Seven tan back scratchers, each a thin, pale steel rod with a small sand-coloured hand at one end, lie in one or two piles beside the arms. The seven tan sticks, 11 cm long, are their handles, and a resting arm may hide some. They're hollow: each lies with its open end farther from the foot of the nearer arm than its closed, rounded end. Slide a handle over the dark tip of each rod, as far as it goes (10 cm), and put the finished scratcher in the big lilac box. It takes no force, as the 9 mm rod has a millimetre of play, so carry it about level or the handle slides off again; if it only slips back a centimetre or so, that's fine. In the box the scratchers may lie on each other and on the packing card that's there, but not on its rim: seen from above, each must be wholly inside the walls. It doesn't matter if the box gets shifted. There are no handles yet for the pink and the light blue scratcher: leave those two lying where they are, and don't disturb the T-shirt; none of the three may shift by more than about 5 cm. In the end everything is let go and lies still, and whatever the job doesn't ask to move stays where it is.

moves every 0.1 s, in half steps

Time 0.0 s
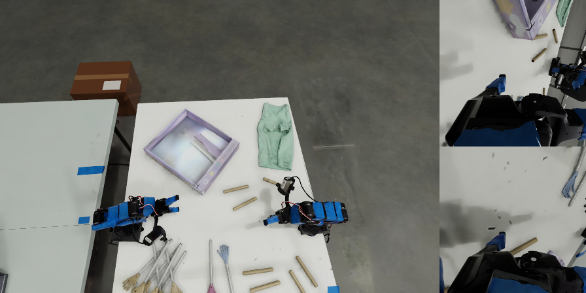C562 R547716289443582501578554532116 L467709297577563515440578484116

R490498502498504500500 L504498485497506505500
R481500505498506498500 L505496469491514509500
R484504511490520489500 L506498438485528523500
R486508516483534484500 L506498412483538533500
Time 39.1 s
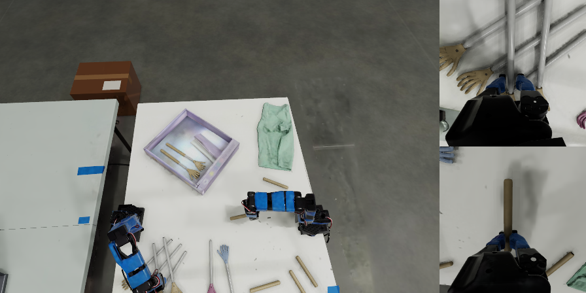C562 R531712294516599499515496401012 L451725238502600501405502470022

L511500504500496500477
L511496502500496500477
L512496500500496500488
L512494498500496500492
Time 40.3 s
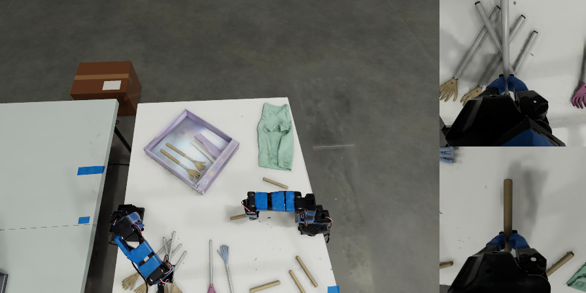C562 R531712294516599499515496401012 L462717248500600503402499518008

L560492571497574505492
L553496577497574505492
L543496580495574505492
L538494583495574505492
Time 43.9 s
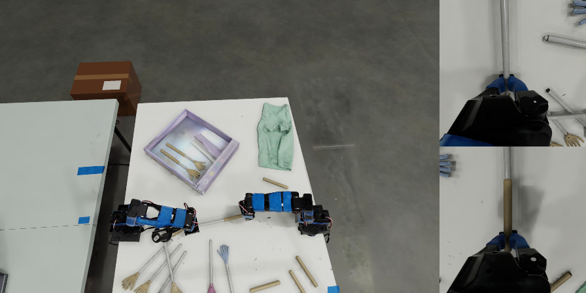C562 R526718295504600500520499402012 L476721280496600500479499598008

R498502498501498520490
R502506498502498522490
R500506498502498524490
R500504500502500524490 L502500502500500498492
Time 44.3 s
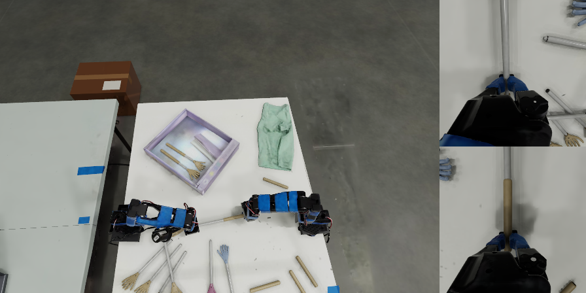C562 R526720295489599501520503402012 L477721280497600500479499598008

R502502498502504524490 L506500501499500496492
R500498498502502522490 L506500501499500494492
R500496500502500522490 L507500503499500494492
R491498493501498516490 L505502503499500496492
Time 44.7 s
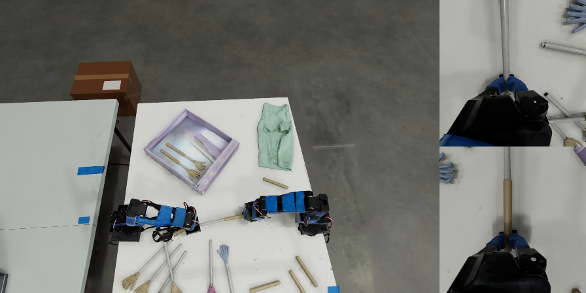C562 R526721295475597502519507402012 L479720281503600500479501598008

R484498488499496508490 L504502501499500496492
R489498492
R489492494
R491492493
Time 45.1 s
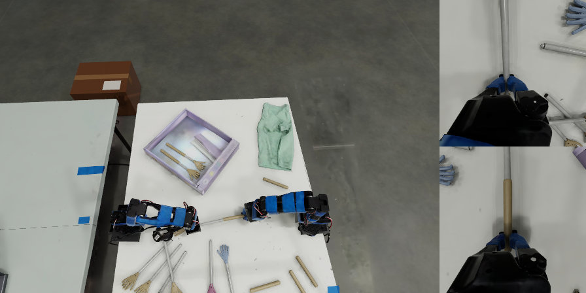C562 R525721295474597502519507402012 L479721281503600500479501598008

R491494493
R491494495
R491494495
R493496495
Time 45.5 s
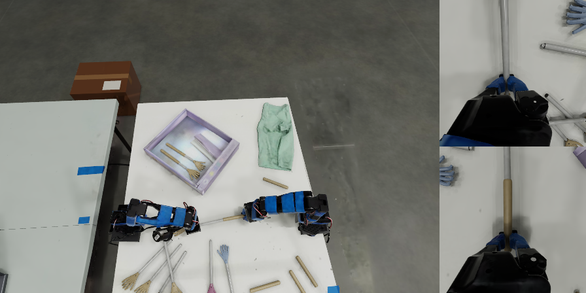C562 R525721294474597502519507402012 L479721281503600500479501598008

R497498496
R497498496
R498498498
R498498498
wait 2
R491502497500500498490 L505504503500500502492
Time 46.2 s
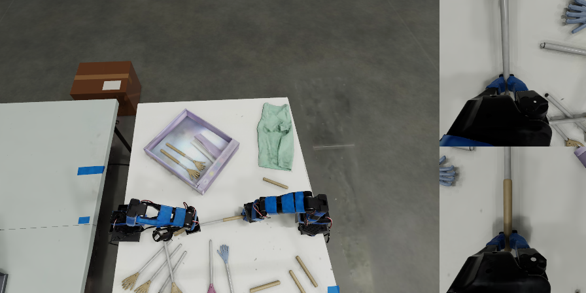C562 R524721294474597502519507402012 L479721281503600500480501598008

R485504494499500496490 L511508504501500504492
R479504493499500492490 L519510505
R479508495498500488490 L524510508
R479512497500502486490 L520512509
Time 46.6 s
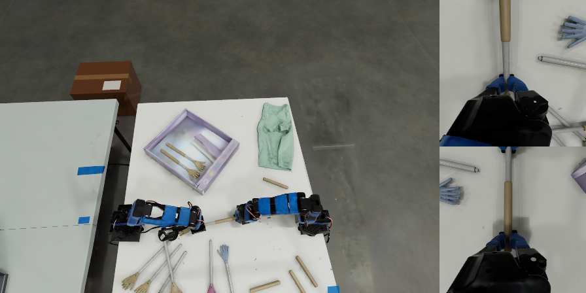C562 R517719292471596501521507402012 L485722281507600499479502598008

R481514497499502484490 L517514507501500506492
R488512500500502486490 L513512506501500506492
R494512501500504486490 L509510507501500506492
R500510502500504488490 L505510505501500506492
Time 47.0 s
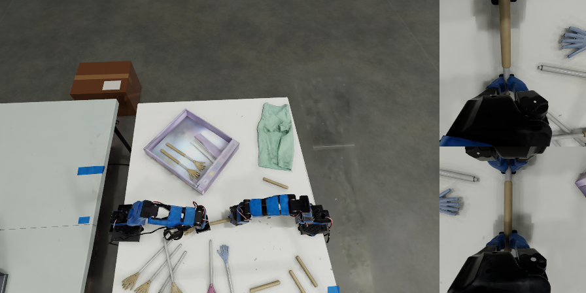C562 R513720291477597500521505402012 L487723282504600499480501598008

R500508502499502492490 L503508506
R504506501499502494514 L503502504
R506506501499502494514 L501502504
R506502501499500496512 L501500504
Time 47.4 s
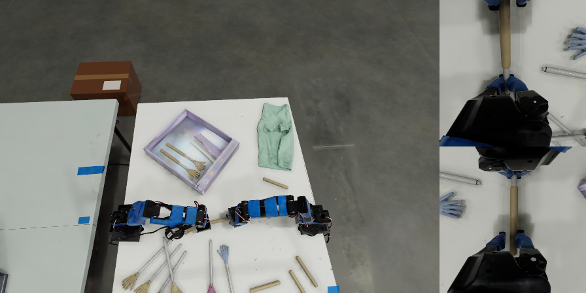C562 R511720290477597500522505403023 L487724283502600500478501598008

R509502507499502496500
R511494506499504494500
R511486508499504492500
R514474496499504492500 L506490509499490496492
